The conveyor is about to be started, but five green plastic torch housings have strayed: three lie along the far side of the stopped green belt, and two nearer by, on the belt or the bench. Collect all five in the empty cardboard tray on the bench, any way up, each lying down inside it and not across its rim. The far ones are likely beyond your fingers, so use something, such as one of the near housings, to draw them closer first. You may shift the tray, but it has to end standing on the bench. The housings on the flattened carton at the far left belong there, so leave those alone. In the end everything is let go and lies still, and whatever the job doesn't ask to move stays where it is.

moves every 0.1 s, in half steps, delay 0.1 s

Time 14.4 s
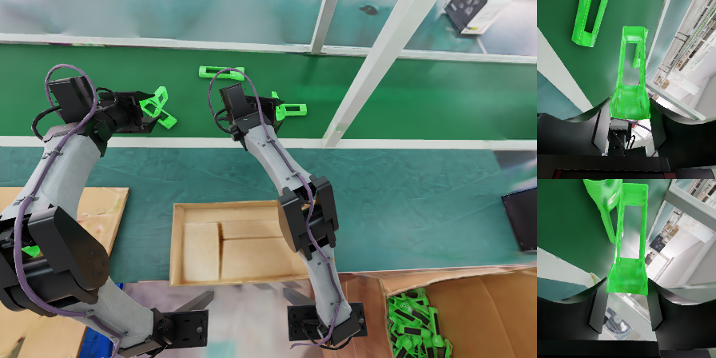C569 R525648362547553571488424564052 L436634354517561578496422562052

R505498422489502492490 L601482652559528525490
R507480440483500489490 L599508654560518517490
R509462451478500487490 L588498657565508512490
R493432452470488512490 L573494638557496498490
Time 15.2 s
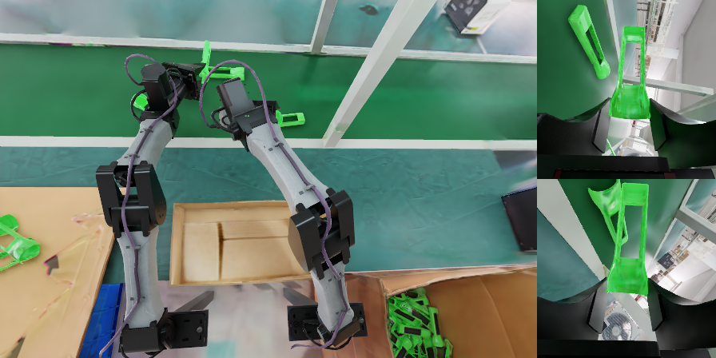C569 R520637349518576563493437578052 L465648393526526593505403525052

R481414289431440613490 L497460522513490494490
R489456274431438601490 L494458515512492498490
R488480278434440591490 L496464512510494497490
R494494321450456565490 L498466512508496499490
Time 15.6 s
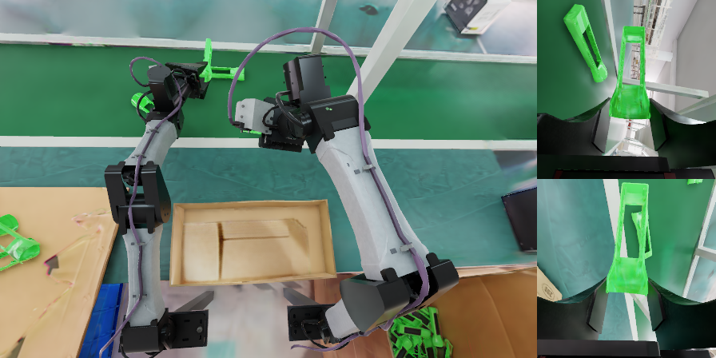C569 R525624327470585543502456590052 L465647394525524594503403524052

R498488364467472546490 L499468510508496499490
R487484409481482530490 L499476508506496499490
R484484433487488518490 L501494504
R483486449492490511490
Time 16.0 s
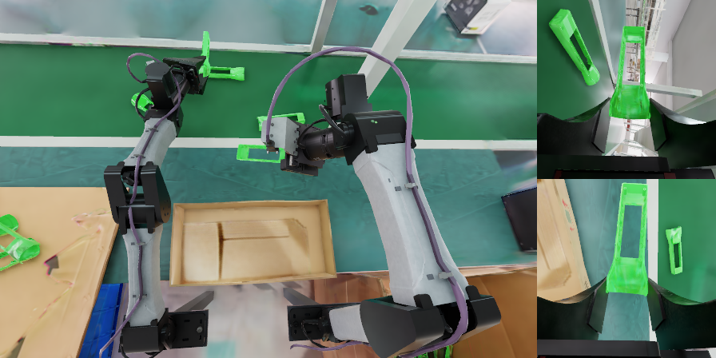C569 R527625313448582525499470595052 L464643395523520595502402520052

R488488456493494507490 L504502501
R490488458493494505490 L504504501
R492488458493496505490 L502506500
R493488463495496505490 L500504500
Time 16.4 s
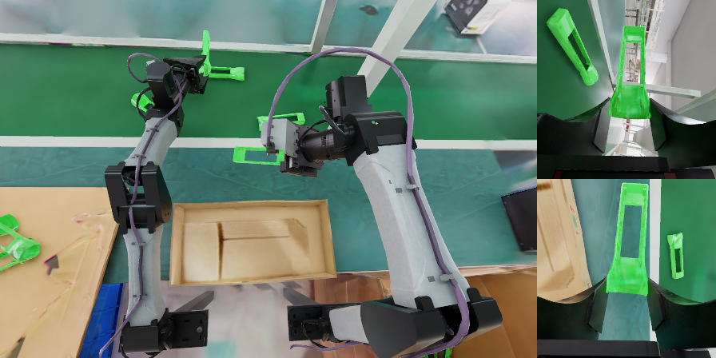C569 R526625311445581523497471596052 L465643395523519595502402520052

R496492475 L500504500
R496498487
R498504498
R500506500
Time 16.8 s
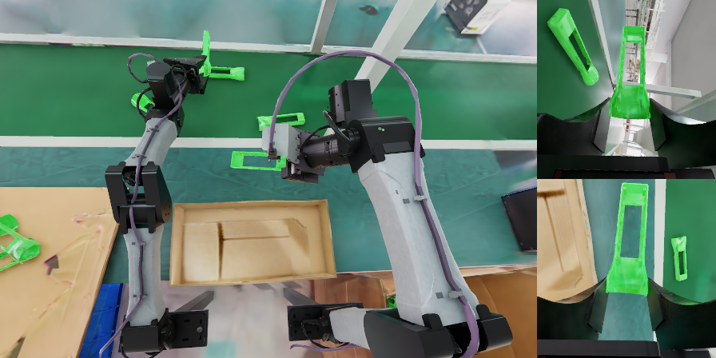C569 R526623307443580521497472596052 L465643395523520595502402520052

R502504502
R500504502
hold
hold
R501500504
R501500504
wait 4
R502500488502494502490 L502522500492498499490
R504498474505486505490 L504544501482498497490
R516498432508476511490 L506566503473494494490
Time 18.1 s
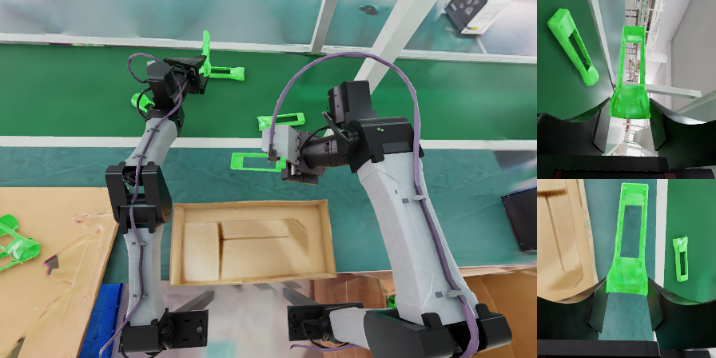C569 R525624307443580520495472596052 L465643396522520595502402520052

R530490395512468518490 L507582505465492491490
R544486363503476523490 L507584505463490489490
R544488349493484523490 L508582503463488489490
R534504366469492518490 L506570501469490491490
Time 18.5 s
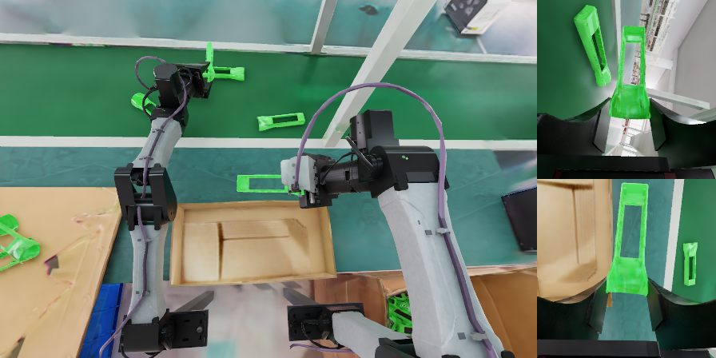C569 R532625292436575516488470595052 L467652397521530593497405532052

R525514384448498513490 L504556499475490494490
R515540438456502498490 L501538492480498499490
R514564476470506483490 L498526486484504502490
R513598494485508467490 L496522471477512505490
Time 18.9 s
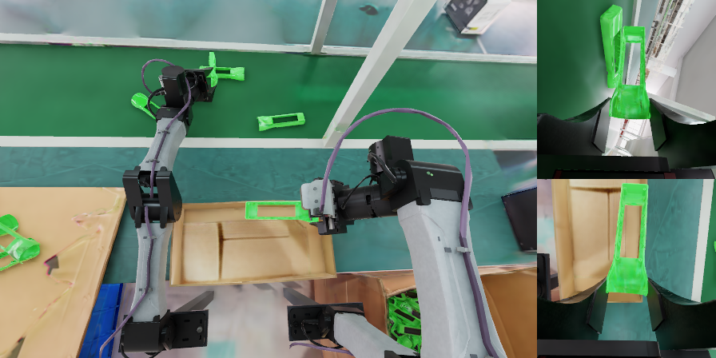C569 R537629279434575504490485598052 L468657398519538591494408540052

R514626504495508453490 L496522459473518508490
R512624502499506451490 L495516441463518507490
R514602504505504454490 L495506424455520503490
R529574512510506461490 L491498408449514501490
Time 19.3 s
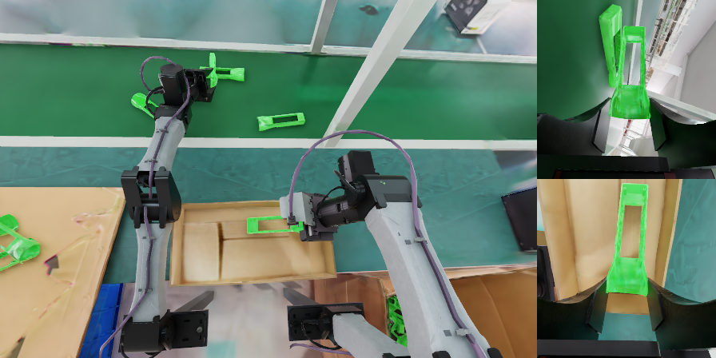C569 R536648275449586497486495599052 L468656396521543588498410544052

R540562514509506465490 L487496397448508498490
R544558515509508465490 L487496385448506496490
R542564516509506463490 L488492379450506497490
R536566515507506465490 L486492373456506498490
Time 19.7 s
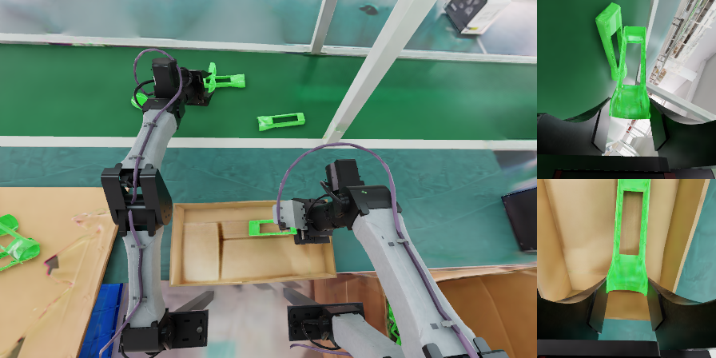C569 R539656276458591499486495599052 L468652387522555580499418557052

R529566512507504467490 L485490368462506496490
R519560507502504474490 L487488367470506498490
R514554500499502480490 L487484369476506498490
R512538498496502485515 L488488373484504500490
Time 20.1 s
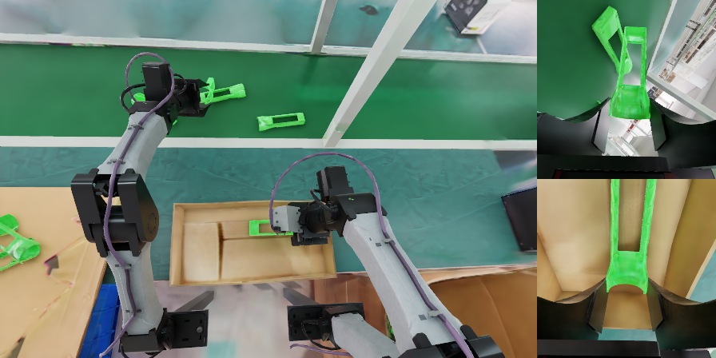C569 R542663276469595502486493599052 L467648371523565572498426567052

R511526496498502488515 L488490375488504498490
R509520495497502490514 L487494385492504499490
R511516496497502490500 L487496395492504499490
R512498486491504491500 L488500413492504499490
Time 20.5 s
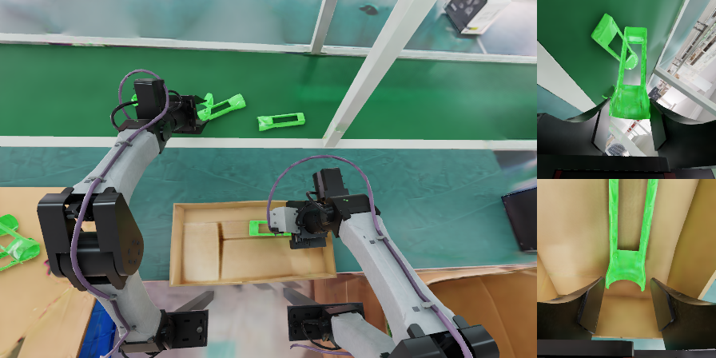C569 R542666277470595502486493599066 L467647356524568570498429570052

R514482474487504490500 L489502426492504499490
R513436468483502491500 L491490438486504500490
R513392466483502491500 L492480442480504499490
R508356501497512493460 L499434441479520505490
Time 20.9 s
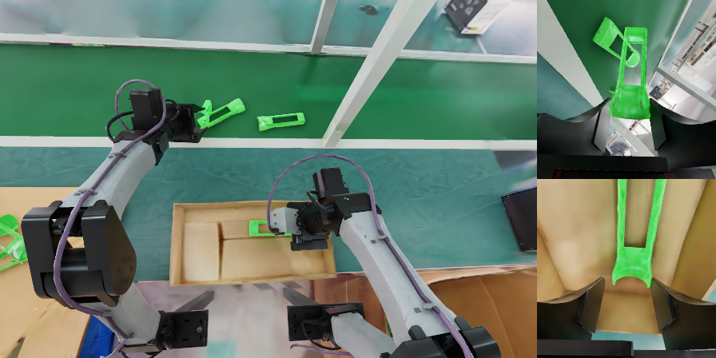C569 R543663275472596498486498599066 L467647350524568569498429571052

R505346519505524493460 L505386440482534512490
R498372568515556496460 L516356407500574530490
R492400612520584499481 L525348374518608545490
R490444648521610505489 L528382336530630555490
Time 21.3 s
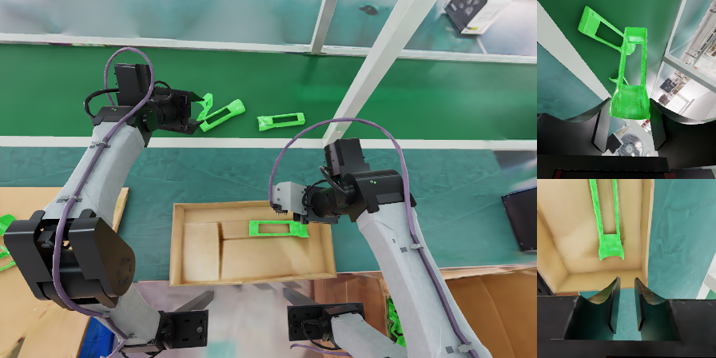C569 R542639285472595512501488599015 L468633347529572563518432571052

R488474678523624511500 L528404322540640556490
R492500693530634519500 L529428316549644554490
R494506703537638522500 L529438318557646551490
R498516704545638527500 L528446320566644546490
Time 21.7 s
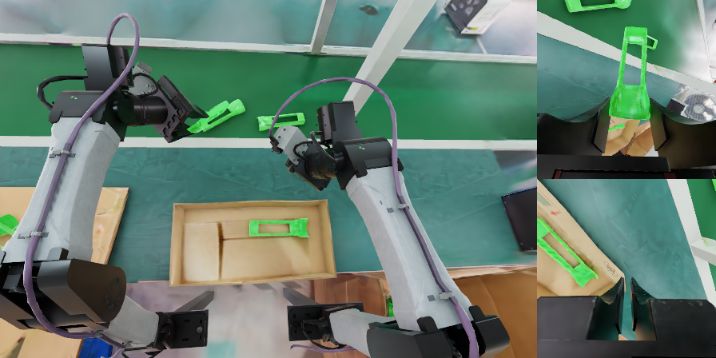C569 R540638306481593531553483583009 L471621327545573552571436528052

R502522708550638532500 L527452316573644541490
R510530706558634535500 L528466312574642535490
R514534704563632536500 L527478314574640531490
R522532681562616531500 L523492315571636529490
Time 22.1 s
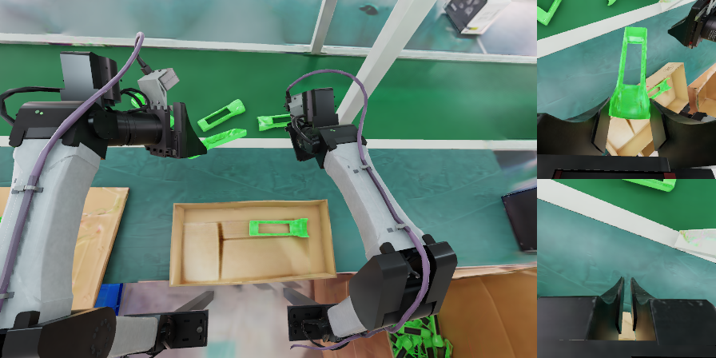C569 R541649330497586551593483533009 L472616306559569542580459456052

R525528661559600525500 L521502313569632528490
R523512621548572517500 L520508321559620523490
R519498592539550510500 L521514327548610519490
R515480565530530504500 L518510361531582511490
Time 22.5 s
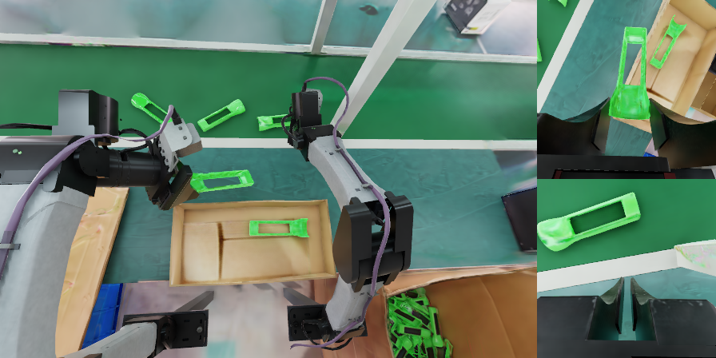C569 R543661346514578561599491489009 L472617285566570527543495410052

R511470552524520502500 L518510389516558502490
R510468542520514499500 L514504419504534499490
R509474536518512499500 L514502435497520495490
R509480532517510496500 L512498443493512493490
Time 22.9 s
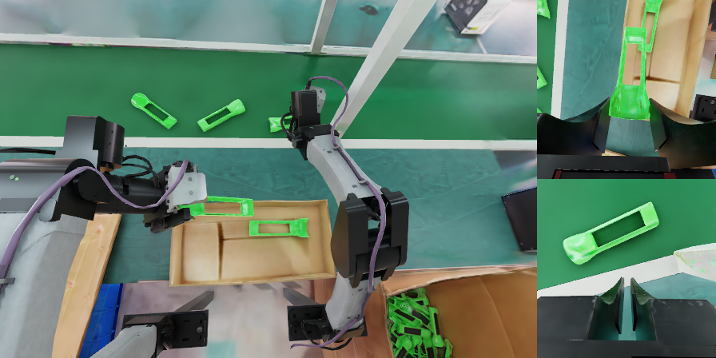C569 R543661349517575564598494482009 L472619277567572518517509402052

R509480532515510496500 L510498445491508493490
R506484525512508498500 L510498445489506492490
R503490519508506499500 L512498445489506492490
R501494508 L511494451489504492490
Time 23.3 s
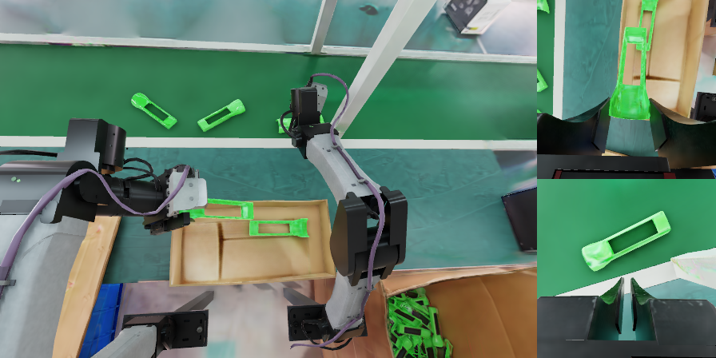C569 R544659352520571567597494478009 L472619275567572517514510401052

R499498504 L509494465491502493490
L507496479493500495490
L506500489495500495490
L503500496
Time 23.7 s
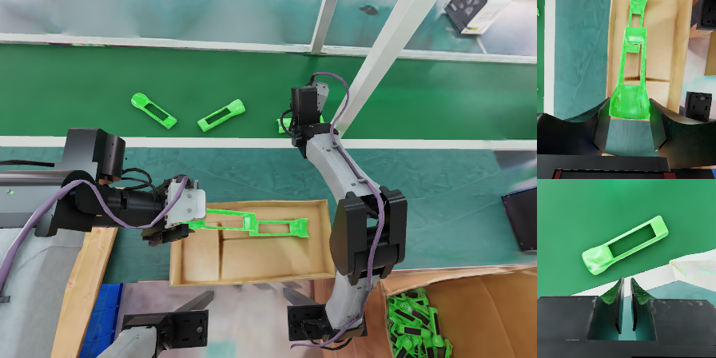C569 R545658353521570568597494476009 L473619270570571513512506401052

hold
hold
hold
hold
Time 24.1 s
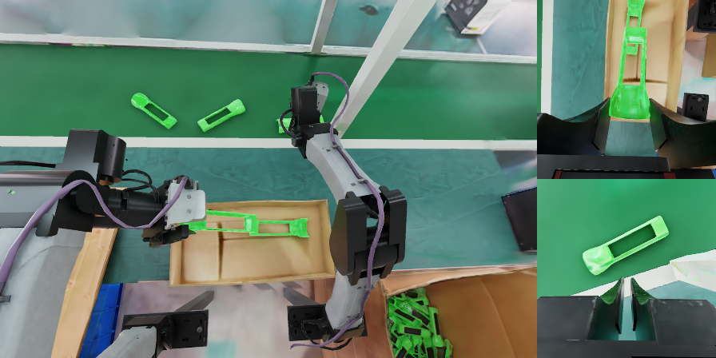C569 R544658353521570568597494476009 L474619270570570512512505401052

R507508497496502497500 L496516512503498507490
R513514494495504495500 L495532521507496509490
R537526493487516482500 L492574527508492517490
R562536489480528471500 L492604537512490526490
R587536497474542454500 L491622531511492532490
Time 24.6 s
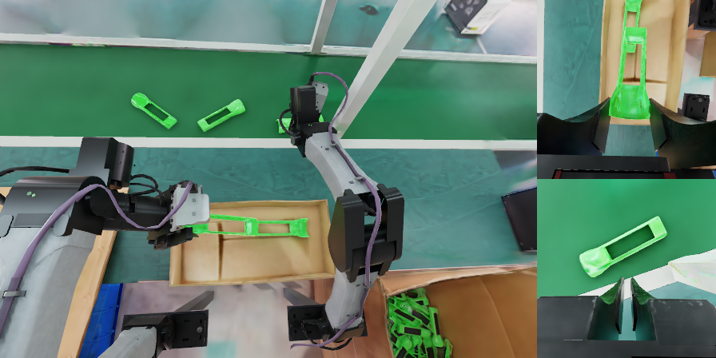C569 R546660354525570567596491473009 L474626268569572510512502401052

R606536493470554441500 L489622535511494532490
R591536499475544448500 L473598534511494536490
R574540495482532461500 L461576535511494538490
R553542486485518476500 L452564539512494540490
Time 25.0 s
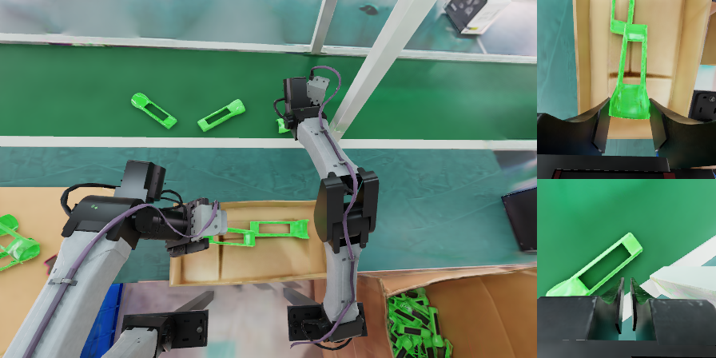C569 R557665360554565553583468455009 L474644265559580506511499401052

R540538492490510486500 L445570542511494546490
R534530489491506493500 L445576544511492548490
R530522490493504495500 L447578547511492550490
R528512500499502496500 L455580546509492550490
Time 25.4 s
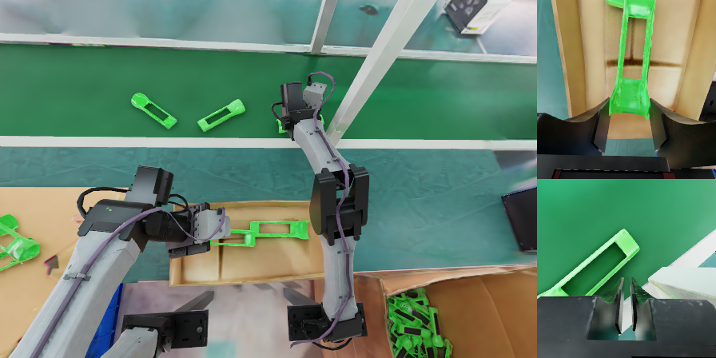C569 R558670360557565550581463454009 L470653265547588505510500401052

R527510508501500496500 L463578545509492548490
R527508524507496497500 L472566538509492538490
R523510536510492497500 L477556531508494525490
R516508553518484501500 L481536532510492518515
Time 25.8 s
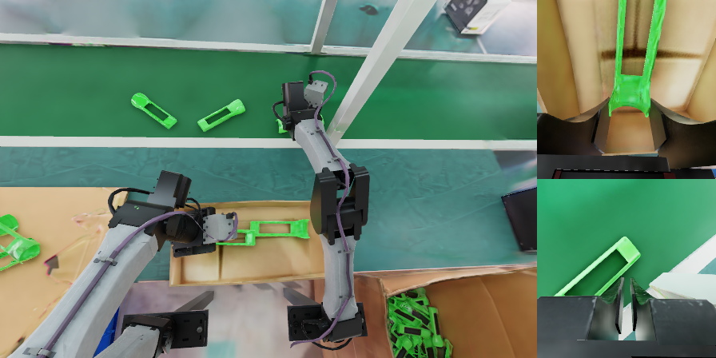C569 R559669363557562554581466453009 L468661265535594503509500400052

R511508564524478503500 L483524534510492516515
R503512575527474508500 L483516534508494515514
R499518579527470510500 L486514528506494513500
R492524580526468514500 L486498514502496512500
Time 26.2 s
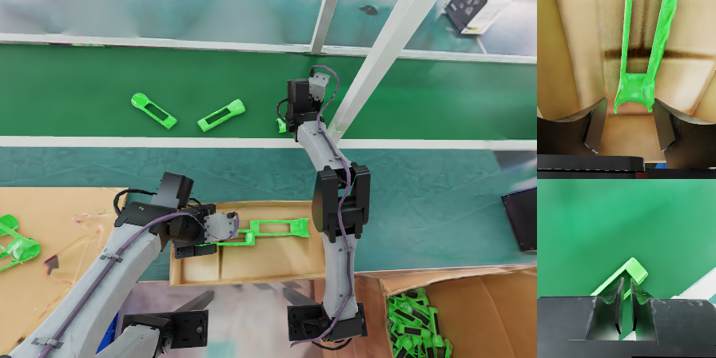C569 R559668373551554567586474456009 L467663266532594505510502401066

R488518581526466516500 L483480506498496514500
R491516577524468516500 L484436496494496511500
R492514570522470515500 L485394490492496511500
R496502554518476513500 L481358505498488512522
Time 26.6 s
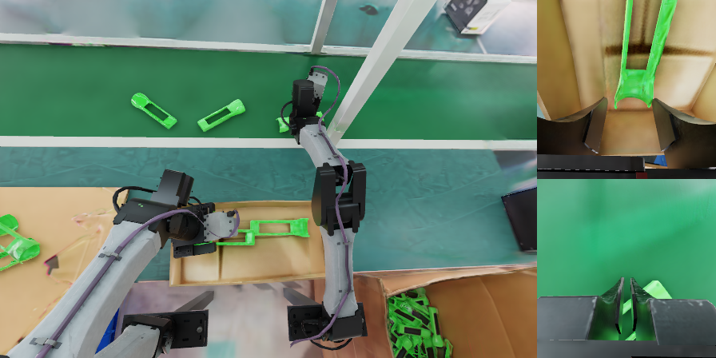C569 R556673386536548580593487466009 L467657268530595504511501401066

R498496542515482510500 L475342517504480515522
R507486521509488505500 L458368563511456520513
R518480505504492503500 L442400603514432526500
R516456484500494500500 L425452639514410526500
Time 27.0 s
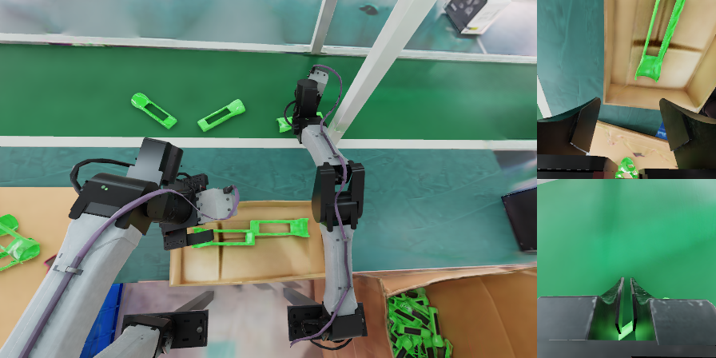C569 R555672390530545584595493470009 L466634278526595518524512404087

R513432468 L414488661514394526500
R490408474501488490500 L408508672525386522500
R467392491505482482500 L408508689538384520500
R449398486507502491540 L406510696550384515500
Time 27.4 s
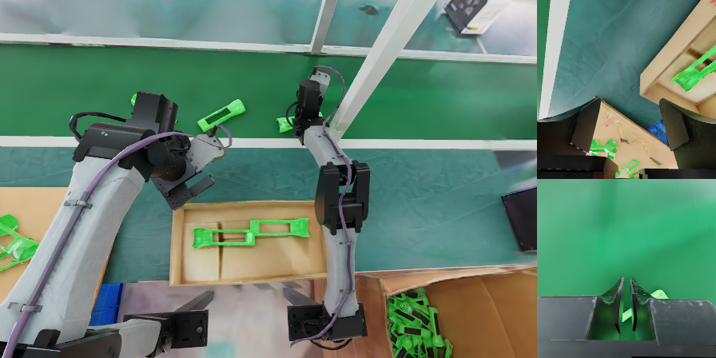C569 R556670387530547583595491471009 L458635296507596526560517421087

R432416468508524503540 L406510702559382513500
R421432444505540509540 L402514702568382508500
R426436428504548513539 L401512704574380505500
R454434441505538509532 L397512703585380500500
